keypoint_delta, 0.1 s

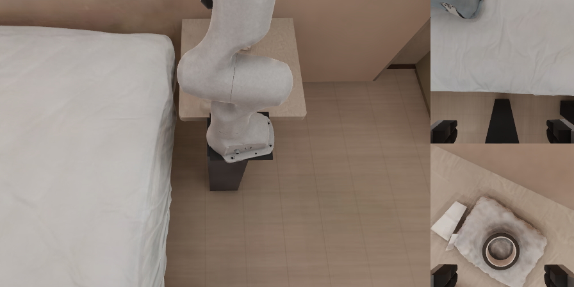R 82 830 821, 0 100 2, 90 -1 44, 76. L -268 574 -297, 2 100 0, -4 0 100, 78. Camera 936, 0 93 36, 100 0 0

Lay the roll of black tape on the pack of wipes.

R500454471504500499496502495
